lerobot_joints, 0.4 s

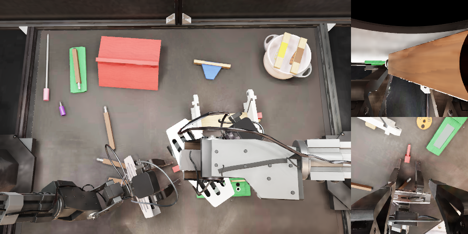R joints -1 15 -5 -1 75 146, 18 -25 164, 0 7 -100, -85 -53 -4, 49. L joints -14 25 44 -45 -44 18, 0 16 12, 31 -82 -48, 93 36 -1, 43. Camera 4 -1 705, 20 1 -98, -1 -100 -1
{"right_j1.pos": -1.3, "right_j2.pos": 15.0, "right_j3.pos": -4.7, "right_j4.pos": -1.4, "right_j5.pos": 75.3, "right_j6.pos": 146.5, "right_grip.pos": 84, "left_j1.pos": -13.9, "left_j2.pos": 25.5, "left_j3.pos": 44.1, "left_j4.pos": -44.5, "left_j5.pos": -43.9, "left_j6.pos": 17.7, "left_grip.pos": 73}

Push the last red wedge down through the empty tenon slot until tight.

{"right_j1.pos": -1.3, "right_j2.pos": 15.0, "right_j3.pos": -4.7, "right_j4.pos": -1.4, "right_j5.pos": 75.3, "right_j6.pos": 146.5, "right_grip.pos": 85, "left_j1.pos": -13.9, "left_j2.pos": 25.5, "left_j3.pos": 44.0, "left_j4.pos": -44.6, "left_j5.pos": -43.9, "left_j6.pos": 17.7, "left_grip.pos": 0}
